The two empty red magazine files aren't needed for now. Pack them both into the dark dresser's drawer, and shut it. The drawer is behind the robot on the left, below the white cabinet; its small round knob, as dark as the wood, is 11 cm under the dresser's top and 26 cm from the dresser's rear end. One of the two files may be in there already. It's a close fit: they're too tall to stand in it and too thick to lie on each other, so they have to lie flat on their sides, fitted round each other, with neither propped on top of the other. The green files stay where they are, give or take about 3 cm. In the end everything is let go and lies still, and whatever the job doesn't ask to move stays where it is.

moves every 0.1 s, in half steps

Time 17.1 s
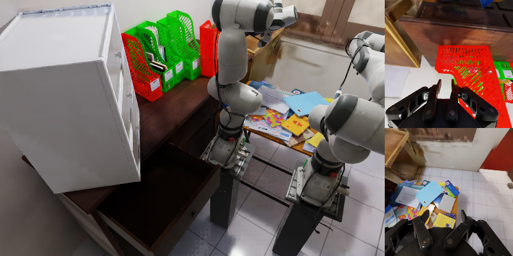C545 R687669493521589541587502451090e606617366 L553671610427550546448503414033e541590484

L517540623501492524500
L517528579501492516500
L516514543502494508500
L515504517
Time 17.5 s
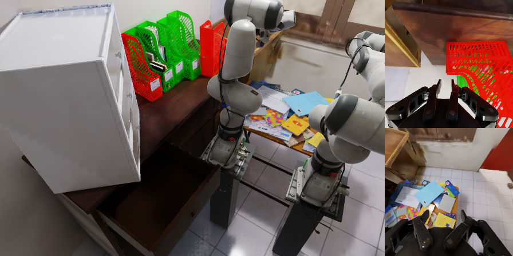C545 R687669493521589541587502451090e606617366 L553675622421544544451498413033e552594498

L512498503
L510498496
L510500494
L508504492
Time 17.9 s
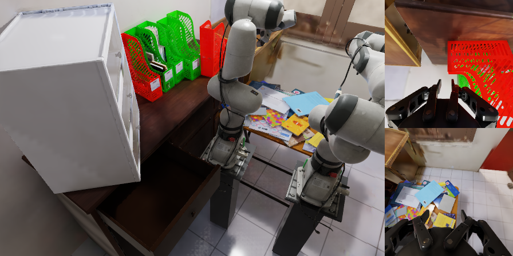C545 R687669493521589541587502451090e606617366 L554674623421543544451499413033e552594499

L508504492
L506504492
L504506494
L500506494
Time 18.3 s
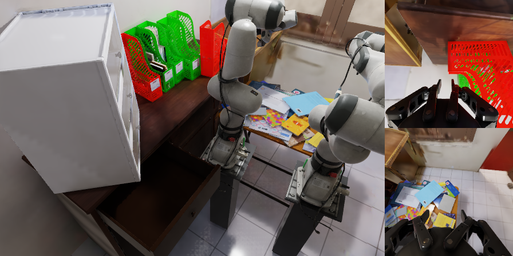C545 R687669493521589541587502451090e606617366 L555674623421543544451499413033e553594499

L498506496
L498506496
L498506496
L500506496
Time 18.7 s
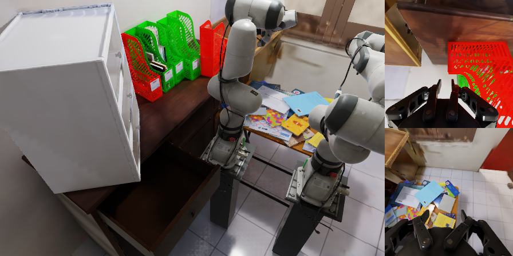C545 R687669493521589541587502451090e606617366 L555674623421543544451499413033e553594499

L500504498
hold
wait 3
L479512511
L457524522
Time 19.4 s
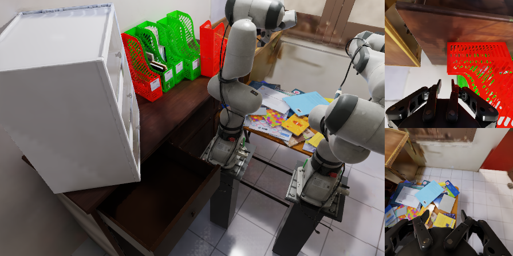C545 R687669493521589541587502451090e606617366 L553675622421543543452499412033e553594499

L441534531
L434540543
L440536545502508500500
L450530546504508500500
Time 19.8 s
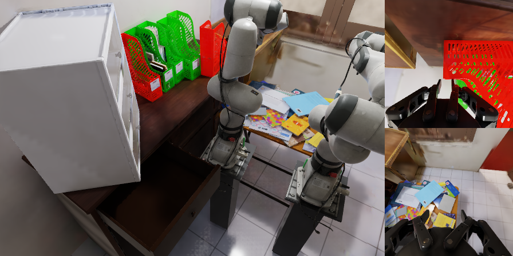C545 R687669493521589541587502451090e606617366 L544681625420545540454498411033e552595501

L458524542504508500500
L462522540504508500500
L462520540504510502500
L460522540502510502500
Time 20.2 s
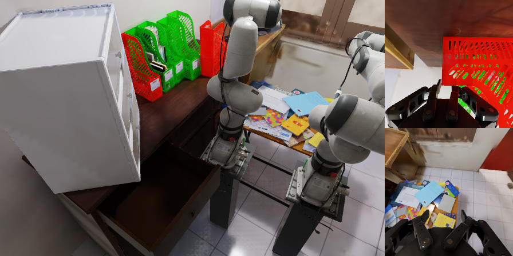C545 R687669493521589541587502451090e606617366 L538684629420544541454499411033e552596504

L473516533502508502488
L485510527502508500488
L497502522502508500491
L501498522504508500500
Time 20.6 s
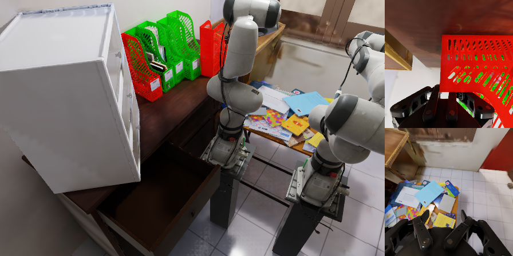C545 R687669493521589541587502451090e606617366 L535686630420544541454498411021e552596505

L501496520504508500500
L501496520504508500500
L499498516502506500500
L500500510
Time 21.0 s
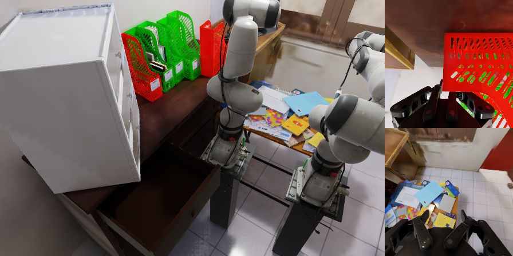C545 R687669493521589541587502451090e606617366 L535686632421544544451500413021e552596505

L500500506
hold
L502500500500500502480
L502500500500500500480
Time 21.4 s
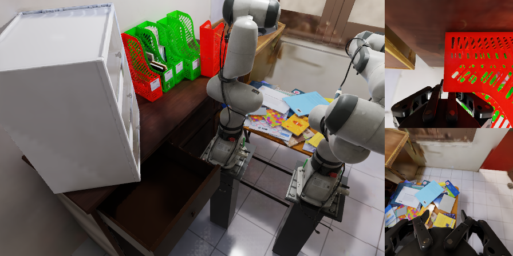C545 R687669493521589541587502451090e606617366 L535686633422544544451500413013e551596505

L500500500500500500483
L500500500500500500494
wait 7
L510484494
L523468489
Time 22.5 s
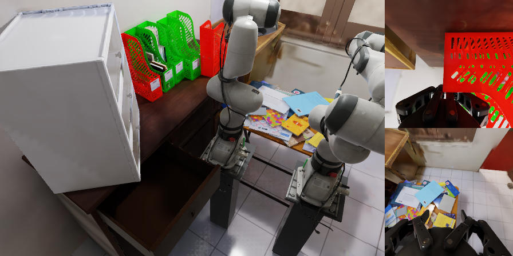C545 R687669493521589541587502451090e606617366 L535686633422544545450500413004e551596505

L537450482
L547434474
L546430466
L540432462496496502497
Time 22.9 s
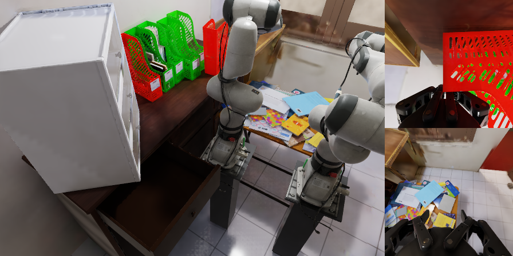C545 R687669493521589541587502451090e606617366 L542680632423543547449503414004e551596503

L524450465494496502497
L511466470492496502497
L501478476490496504497
L497482478490496504497
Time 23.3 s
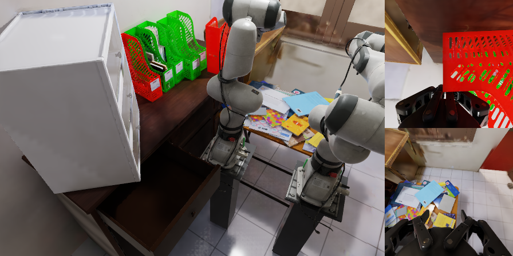C545 R687669493521589541587502451090e606617366 L545677631423542548449504414004e551595501

L497484478490496504497
L497484478490496504497
L499484482492498502497
L501486488494500502497
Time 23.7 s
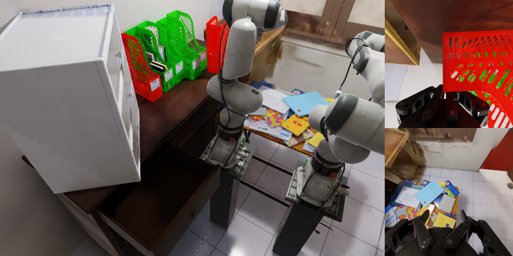C545 R687669493521589541587502451090e606617366 L544675629422543545451501413004e551594500

L500490494
L498496498
hold
L498504502
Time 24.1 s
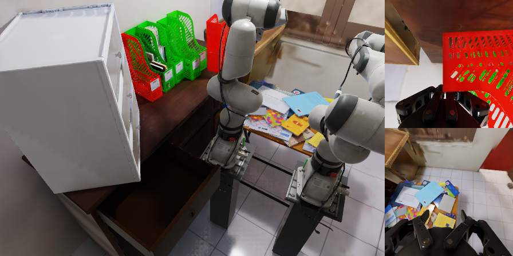C545 R687669493521589541587502451090e606617366 L544674628422543544450499413004e550594499

L500506502
L500506502
L502506502
L500506502
L500506502
L500504502
L500504502
hold
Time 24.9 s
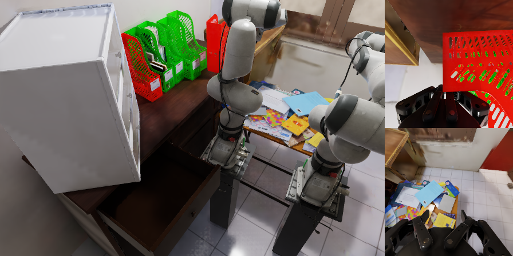C545 R687669493521589541587502451090e606617366 L544675628422543544450499413004e550594500

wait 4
L491472476499506488497
L478444449495512478497
L460398402492518462497
L442362359486524449497
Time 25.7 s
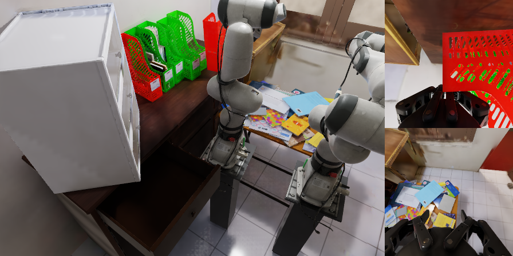C545 R687669493521589541587502451090e606617366 L542668624427551545448502414004e542592490

L426338323486526443497
L417332300490524444497
L411342290498516448497
L409356288502508456497
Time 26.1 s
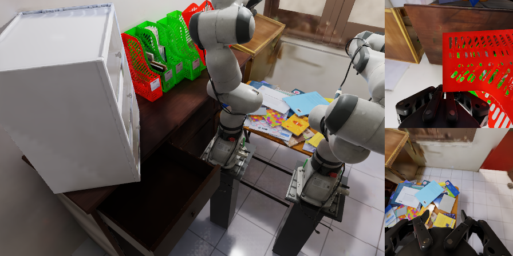C545 R687669493521589541587502451090e606617366 L531645603444569546445511417004e519592462

L405372288510492464497
L401380293517480469497
L397388295527460473497
L393392295535446474497e511614338
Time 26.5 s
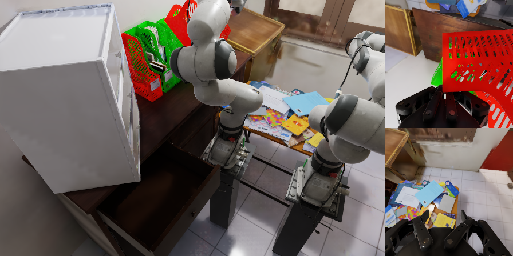C545 R687669493521589541587502451090e606617366 L512623570454576547459529413004e504610432

L399408297541426472497e553600352
L407420300547410470497
L432442311545398470497
L456456324543392470497
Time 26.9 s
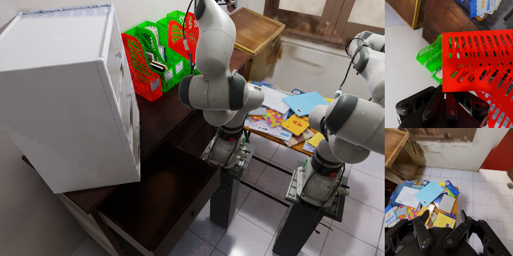C545 R687669493521589541587502451090e606617366 L497612541447574542503551414004e512623413

L483466337537386470497
L503470348531384469497
L520470357525380473497
L534468361521378477497
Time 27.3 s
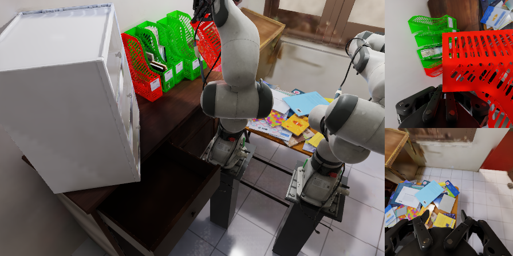C545 R687669493521589541587502451090e606617366 L496610516441578522554558439004e530626407

L542462370517376485497
L547458380514374491497
L547454394516374499497
L546454404518374507497
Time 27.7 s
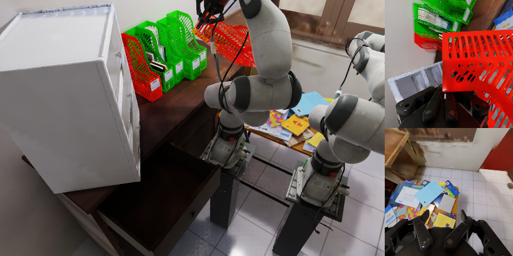C545 R687669493521589541587502451090e606617366 L500606496441580492580558486004e552622412

L542456418521374515497
L539460426525376521497
L537466438529378527497
L534470445531380531497
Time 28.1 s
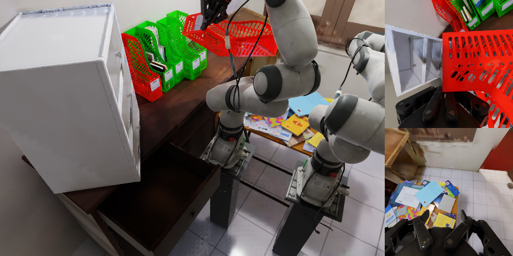C545 R687669493521589541587502451090e606617366 L505603483446578467567563539004e570619422

L532480453532380535497
L532486461534382538497
L531500467534382538497
L535510474536382536497
